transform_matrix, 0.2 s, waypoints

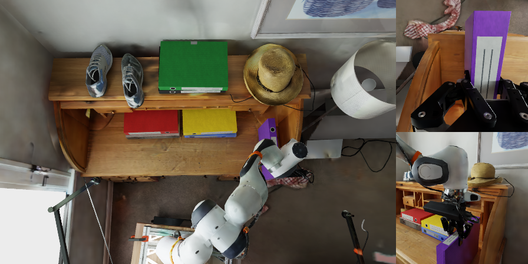R 504 -426 381, 2 2 -100, -14 99 2, 39. Camera 261 -41 1794, 24 3 -97, 10 -99 0
matrix: -0.990 -0.140 0.019 0.504 -0.139 0.990 0.022 -0.426 -0.022 0.020 -1.000 0.381; gripper: 0.039

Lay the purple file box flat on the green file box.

matrix: -0.994 -0.107 0.000 0.502 -0.107 0.994 0.001 -0.427 0.000 0.001 -1.000 0.382; gripper: 0.000
